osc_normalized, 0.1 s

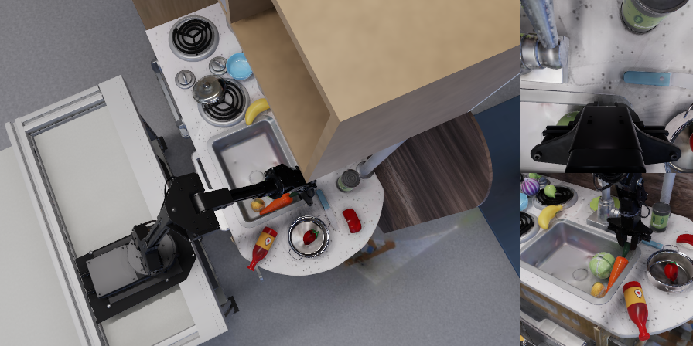R 371 2 88, 16 1 -99, 7 -100 0, 17. Camera 202 -130 1060, 9 21 -97, 91 -41 0

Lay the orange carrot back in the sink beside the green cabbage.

[-0.018, 0.002, 0.051, 0.000, 0.004, -0.002, 1.00]
